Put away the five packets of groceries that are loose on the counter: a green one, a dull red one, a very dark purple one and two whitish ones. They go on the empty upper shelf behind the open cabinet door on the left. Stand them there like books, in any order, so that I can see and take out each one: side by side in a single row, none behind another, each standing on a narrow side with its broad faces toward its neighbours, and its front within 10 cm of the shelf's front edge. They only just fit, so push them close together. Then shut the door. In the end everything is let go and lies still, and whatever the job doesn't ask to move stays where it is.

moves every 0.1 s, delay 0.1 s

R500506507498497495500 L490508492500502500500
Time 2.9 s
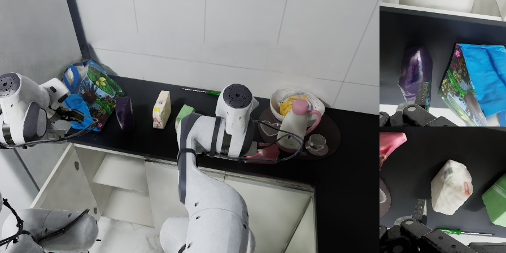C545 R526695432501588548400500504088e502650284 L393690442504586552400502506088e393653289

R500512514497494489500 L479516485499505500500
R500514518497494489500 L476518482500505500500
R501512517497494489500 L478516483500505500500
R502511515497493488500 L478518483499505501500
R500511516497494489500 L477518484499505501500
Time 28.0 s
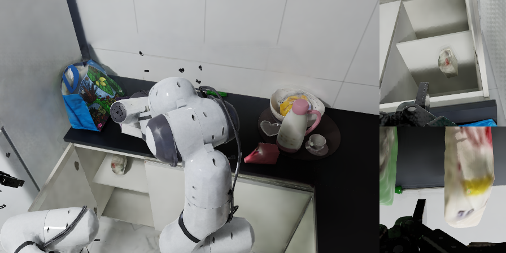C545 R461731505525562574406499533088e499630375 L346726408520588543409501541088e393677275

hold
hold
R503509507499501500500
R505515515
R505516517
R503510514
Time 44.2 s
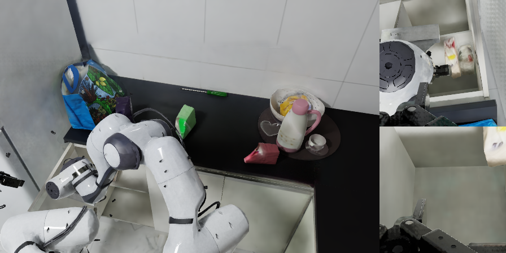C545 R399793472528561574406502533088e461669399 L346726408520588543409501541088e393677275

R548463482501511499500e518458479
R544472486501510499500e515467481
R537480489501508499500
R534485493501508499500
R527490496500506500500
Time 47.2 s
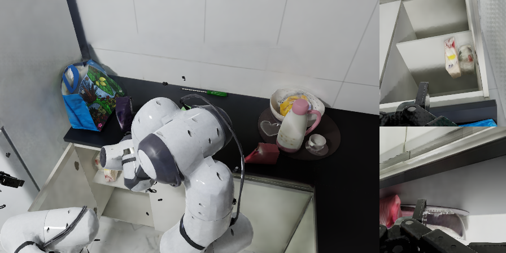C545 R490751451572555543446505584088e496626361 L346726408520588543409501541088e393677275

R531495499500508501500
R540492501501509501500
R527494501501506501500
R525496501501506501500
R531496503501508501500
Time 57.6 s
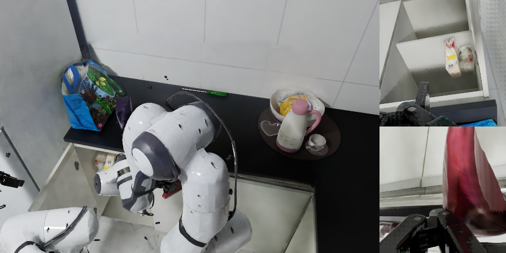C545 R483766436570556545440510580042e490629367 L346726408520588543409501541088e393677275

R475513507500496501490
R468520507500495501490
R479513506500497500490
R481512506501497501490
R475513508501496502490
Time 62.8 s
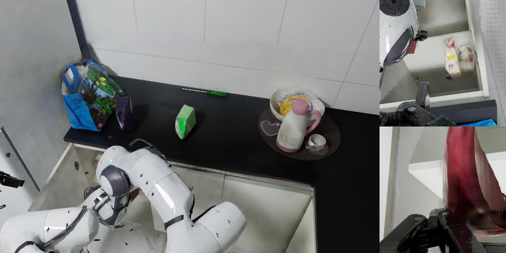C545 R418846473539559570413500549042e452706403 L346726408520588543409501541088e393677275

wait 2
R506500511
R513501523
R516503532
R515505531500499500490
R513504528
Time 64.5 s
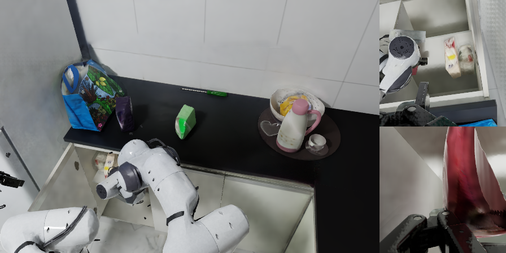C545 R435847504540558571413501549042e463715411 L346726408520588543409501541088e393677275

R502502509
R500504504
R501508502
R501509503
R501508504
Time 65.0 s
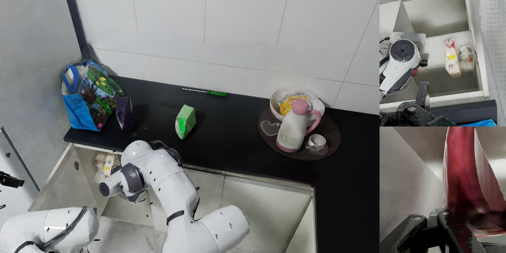C545 R438849508540558571413501549042e465718412 L346726408520588543409501541088e393677275

R501507504
R501505502
R500504500
R501504499
R501504499
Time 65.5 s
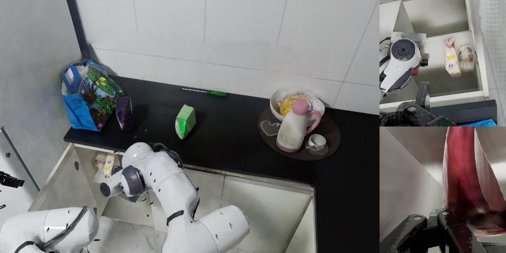C545 R438850509540558571413500548042e465721411 L346726408520588543409501541088e393677275

R501504499
R500504499
R500503499
R500503499
R500503499
R500503499
R500503499
R500503499
R500503499
R500502499
R500502499
R500502499
R500502499
R500502499
R500502499
R500502499
R500502499499499500530
R501502499499499500530
R500501498500500500530
R499498498501500499523
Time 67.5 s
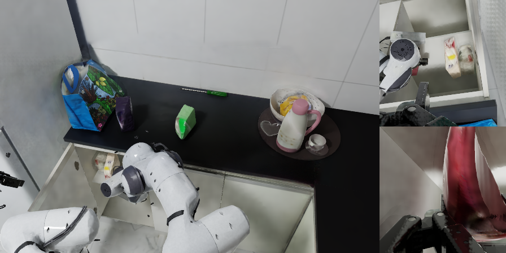C545 R438852509539559571412501548054e465720411 L346726408520588543409501541088e393677275

R490490487501500499513
R486485476
R490485481
R493484482
R493485478
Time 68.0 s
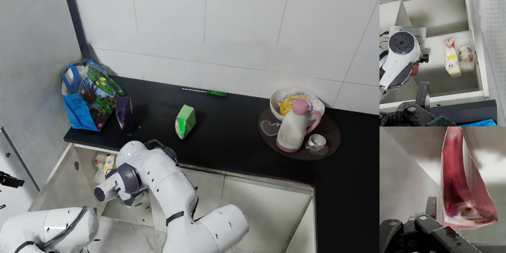C545 R433848501539558571412501548071e462715410 L346726408520588543409501541088e393677275

R490482474
R491467470499502499500
R498461466496505500500
R502450463494505500500
R503448463495505500500
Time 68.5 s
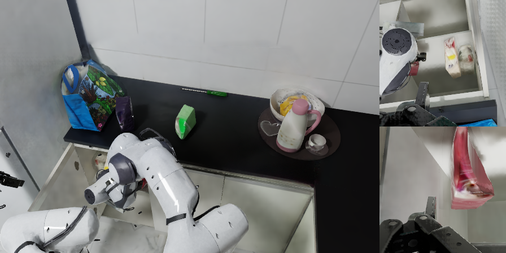C545 R429835486542561567414502551071e459697408 L346726408520588543409501541088e393677275

R505451462495505500500
R504452462495505499500
R506449465494505499500
R509448467494504499500
R513447470495502500500e517447476
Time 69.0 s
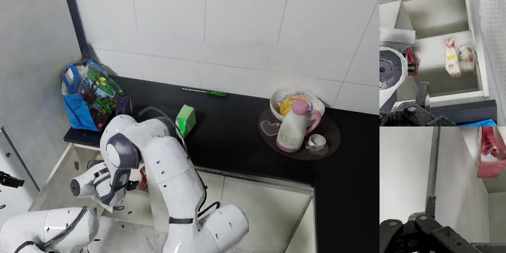C545 R429810468547568557419507558071e464670402 L346726408520588543409501541088e393677275

R517447472496501499500e520448472
R520446477496499499500
R524446482496497499500
R530448488496496500500
R532448490496495500500
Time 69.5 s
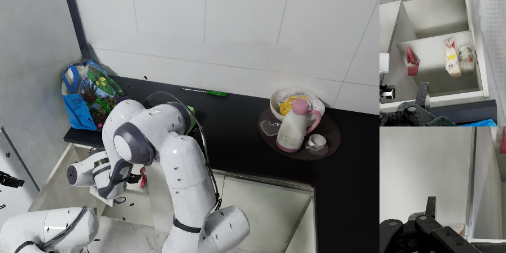C545 R436786458547571553418512556071e474647390 L346726408520588543409501541088e393677275

R533449494497493499500
R534450497498493499500
R537453502499493500500
R537454506499494500500
R536458512501495500500
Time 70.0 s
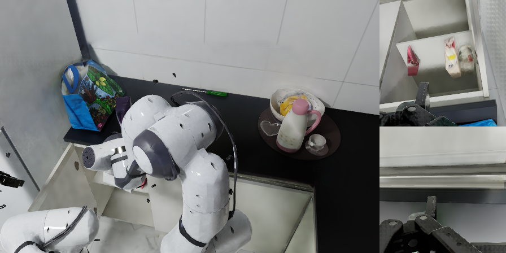C545 R454757457540573556412515544071e492628365 L346726408520588543409501541088e393677275

R534462515502496501500
R532471521504497502500
R533475526505498502500
R527482527506499502500
R522486526506500502500
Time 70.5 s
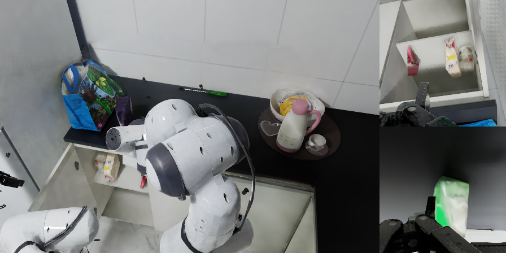C545 R471740468535570562409510540071e501624351 L346726408520588543409501541088e393677275

R517489523505501502500
R515492520504501501500
R512493517504500501500
R510494514504500501500
R509495511503500501500
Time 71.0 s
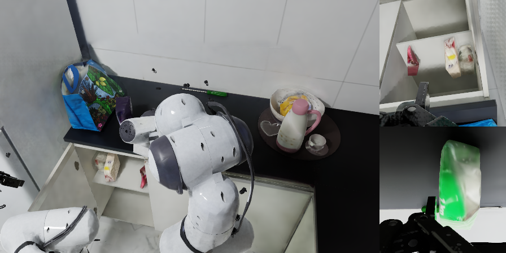C545 R479735478534566567409504542071e503624353 L346726408520588543409501541088e393677275

R507496509502501501500
R506497507
R505498506501500501500
R505498505502500501500
R505498505
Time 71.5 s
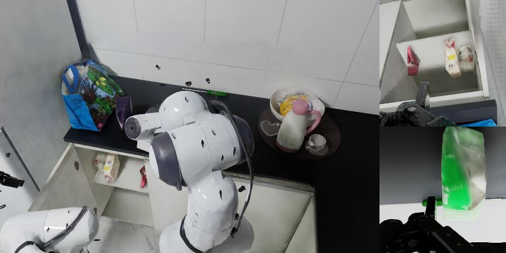C545 R482734483533564569409501542071e503624355 L346726408520588543409501541088e393677275

R505497505
R504497505501500500500
R503499503
hold
hold
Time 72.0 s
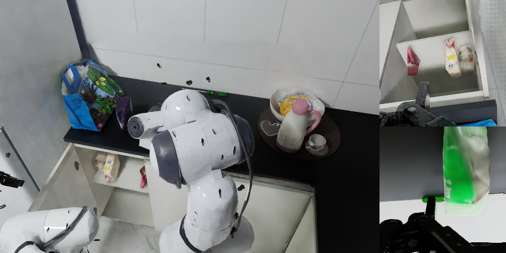C545 R484733485533563570409500543071e503625356 L346726408520588543409501541088e393677275

hold
hold
R505507509500501500516
R509514517500501499516
R507513517499500499514
R504511514500500500505
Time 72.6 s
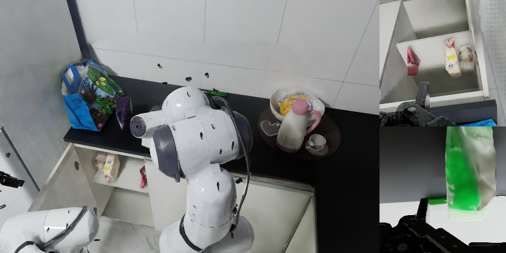C545 R486736489534563570410501543085e503625361 L346726408520588543409501541088e393677275

R504507511
R507511512
R505510512
R503505509
R502504505
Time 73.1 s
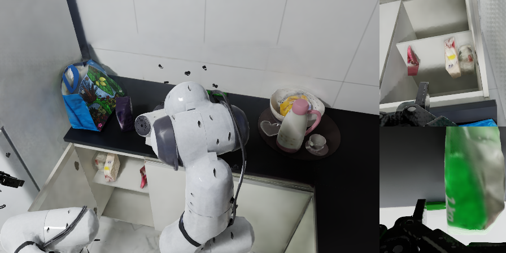C545 R489741495534563570410501543088e503628369 L346726408520588543409501541088e393677275

R502505505
R502505506
R503505506
R503505506
R501502504
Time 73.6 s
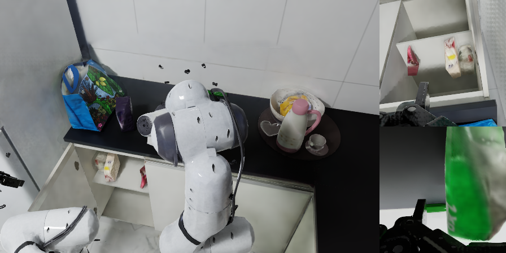C545 R490743497534563570410501543088e503629372 L346726408520588543409501541088e393677275

hold
hold
hold
hold
R500500499500500500460
R500500499500500500460
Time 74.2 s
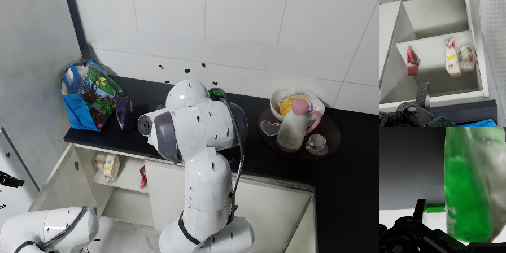C545 R490744498534563570410501543087e503629373 L346726408520588543409501541088e393677275

R500500500500500500460
R500500500500500500460
R500500500500500500460
R501501500500500500460
R501501500500500500460
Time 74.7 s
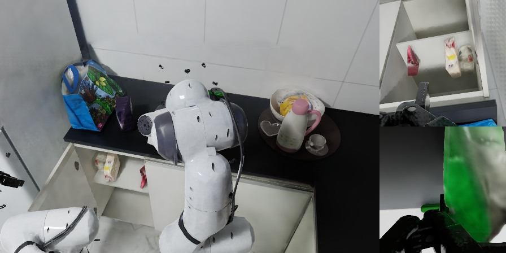C545 R490744498534563570410501543050e503629372 L346726408520588543409501541088e393677275

R501501500500500500460
R500477500499500500460
R500452499
R492448488499500501490
R484467476499500501490
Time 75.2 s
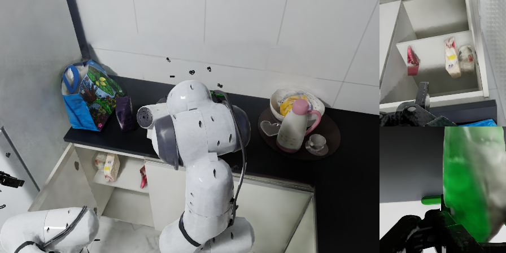C545 R490733498534564569410501543049e503627367 L346726408520588543409501541088e393677275

R480489469496501501490
R488489485
R489485485499501500490
R485493477
R478492469498501501490
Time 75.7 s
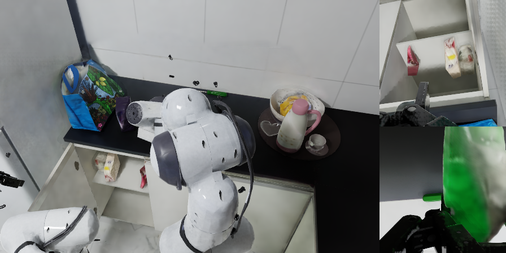C545 R483727488533567566410501544049e504624355 L346726408520588543409501541088e393677275

R485488478
R488490480498501501490
R484493477497501501490
R478490469497501501490
R485489477
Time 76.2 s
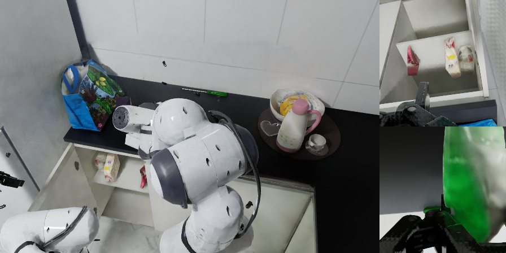C545 R473725473533571562411501546049e504624345 L346726408520588543409501541088e393677275

R487493480499501500490
R483495478498501501490
R476493470497501501490
R485491478
R487498481499501500490
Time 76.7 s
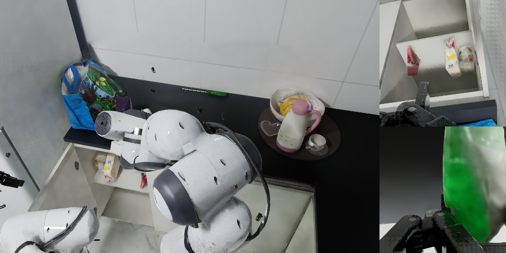C545 R464724461532574559412501547049e506624337 L346726408520588543409501541088e393677275

R481503480499500501490
R473504472498500501490
R482500481
R485504487
R481511487500499501490
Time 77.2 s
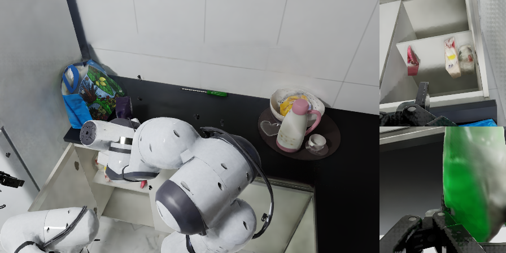C545 R455726449532576556412502547049e506624334 L346726408520588543409501541088e393677275

R473518481
R482510488
R485512494501499500490
R482517496501498499490
R476527492
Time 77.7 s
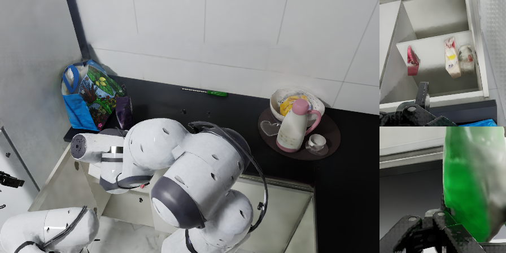C545 R446735443531577556411502546048e502624339 L346726408520588543409501541088e393677275

R483517496501499500490
R487514502503498500490
R486519503503497499490
R481532501502497499490
R485521503
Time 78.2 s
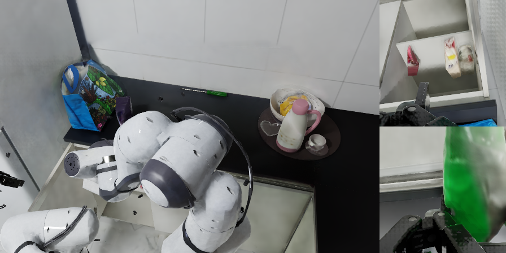C545 R438747440530576558410502543048e496625349 L346726408520588543409501541088e393677275

R487515506503498500490
R487519505503497500490
R484532503503497499490
R487523505
R486517507503498499490
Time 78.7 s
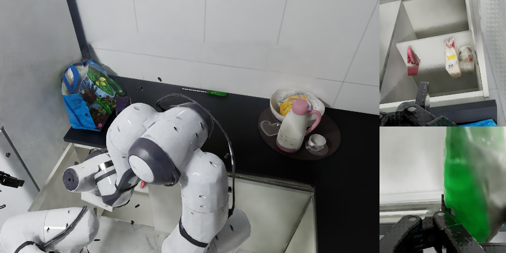C545 R431764441528575560408503539048e487630366 L346726408520588543409501541088e393677275

R486519505503497500490
R485531505503498499490
R488523506
R486517508503498500490e488516522
R486519506503497500490e488517521
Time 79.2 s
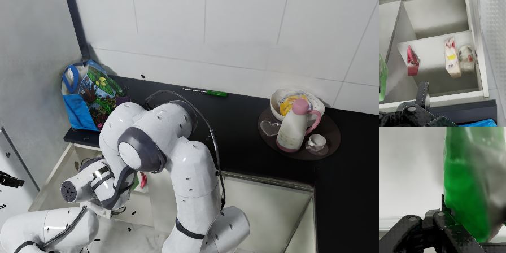C545 R425777443527573563407503536048e478638379 L346726408520588543409501541088e393677275

R486531506503497499490
R488524507
R487518509503499500490
R487519509503498500490
R486531509503498500490
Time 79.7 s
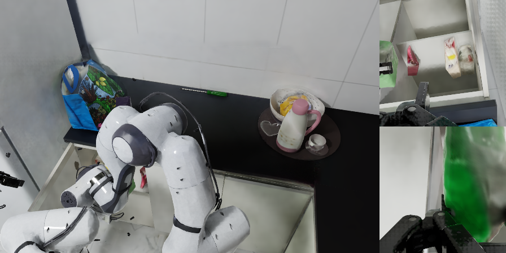C545 R420790445525571566406503533048e472647388 L346726408520588543409501541088e393677275

R489525508
R490519511503499500490
R488518512503498500490
R487530512503498499490
R490524510
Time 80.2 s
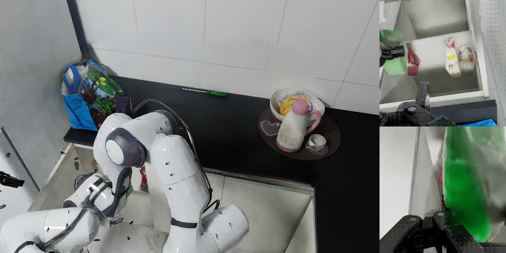C545 R415805449524569568405503531048e465660395 L346726408520588543409501541088e393677275

R490519513503499500490
R490519515503499501490
R490529517503499500490
R492523512
R491518513503500500490
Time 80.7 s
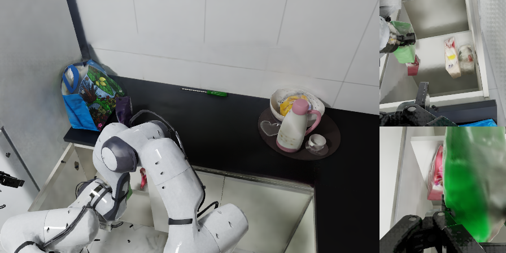C545 R412820454523567570404502530048e459674401 L346726408520588543409501541088e393677275

R490517515504500501490
R491525517503500500490
R492524514502499500490
R494507509
R494502507
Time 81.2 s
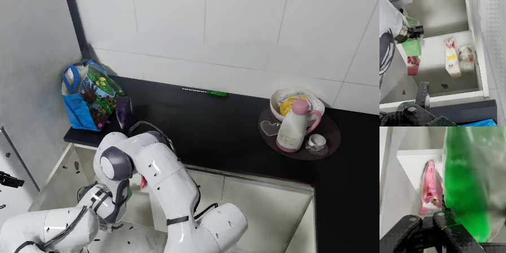C545 R409831460523565572404501530048e455687403 L346726408520588543409501541088e393677275

R495505506
R495509508502500500490
R495508507
R495504506
R495501506e502507503
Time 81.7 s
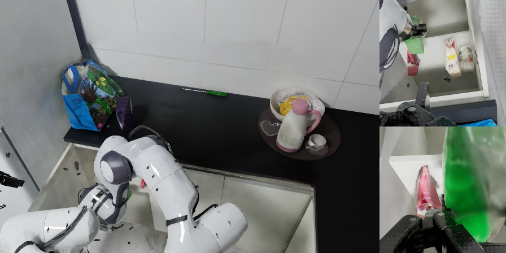C545 R408836462523565573404501529048e454692403 L346726408520588543409501541088e393677275

R496502506e503508504
R497503505
R497503505502500500490
R496499504
R497497503
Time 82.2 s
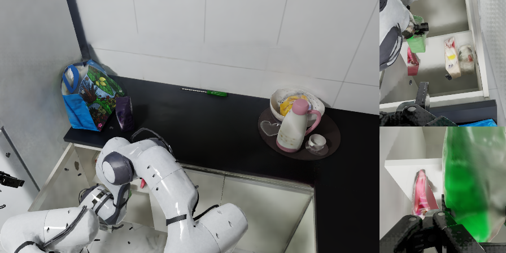C545 R407839464523564573404500529048e455696405 L346726408520588543409501541088e393677275

R498496502
R498496502
R498497501
hold
hold
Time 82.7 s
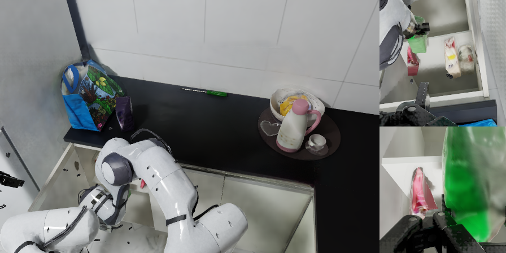C545 R407838465523563574404500529048e454697404 L346726408520588543409501541088e393677275

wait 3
R503500514504500498490
R506500528509500497490
R507503535507499497490
R506506531
R507503532
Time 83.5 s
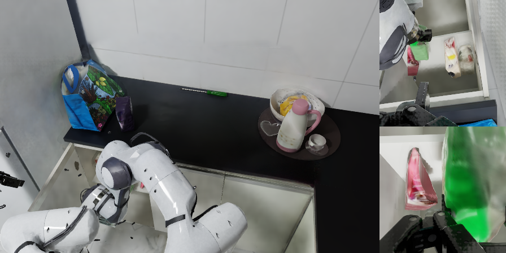C545 R409838475525556579404501529048e454701404 L346726408520588543409501541088e393677275

R507502534
R507505531
R506506530
R505504532
R506504533
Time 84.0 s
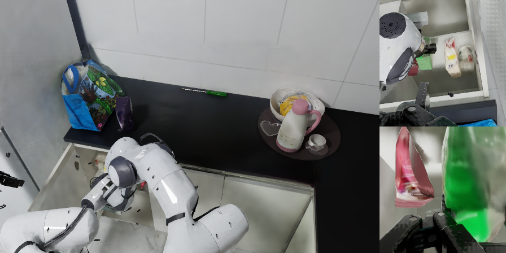C545 R413839490525556579404501529048e458705408 L346726408520588543409501541088e393677275

R507505532
R507505531
R516505519
R522505507
R519504498
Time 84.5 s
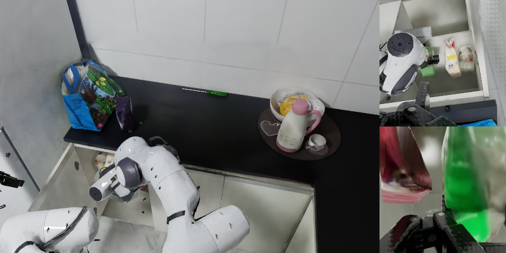C545 R418840505525556579404501529048e462711411 L346726408520588543409501541088e393677275

R514504495
R513504495
R515505495
R514504496
R509503498
